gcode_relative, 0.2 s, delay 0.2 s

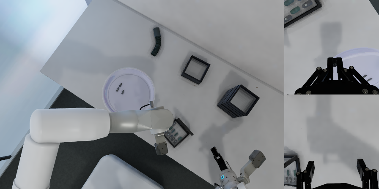R 469 -225 98, 36 12 -93, -30 -92 -24, 72. L 463 82 82, 5 5 -100, -72 69 0, 6. Camera 397 95 1158, 11 7 -99, 53 -85 0

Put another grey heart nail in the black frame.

T2 G91 G1 X-1.8 Y-15.2 Z-1.7 A0.3 B-0.2 C-8.2 S4.2
